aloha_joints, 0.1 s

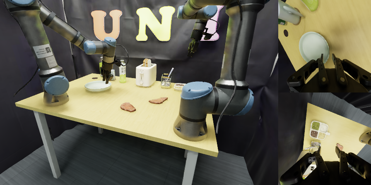R joints -75 -99 -86 -92 102 86, 528 -356 275, -18 18 -97, -94 -31 12, 55. L joints -121 -82 -137 -53 110 -7, 267 210 88, 15 30 -94, -39 -86 -34, 35. Camera -614 -402 427, 86 33 -38, 36 -93 1
[-2.106, -1.423, -2.388, -0.926, 1.916, -0.122, 0.40, -1.306, -1.736, -1.498, -1.604, 1.789, 1.500, 0.63]

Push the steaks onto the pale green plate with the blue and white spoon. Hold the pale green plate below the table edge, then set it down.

[-2.130, -1.461, -2.383, -0.912, 1.917, -0.140, 0.39, -1.335, -1.849, -1.429, -1.611, 1.900, 1.677, 0.55]
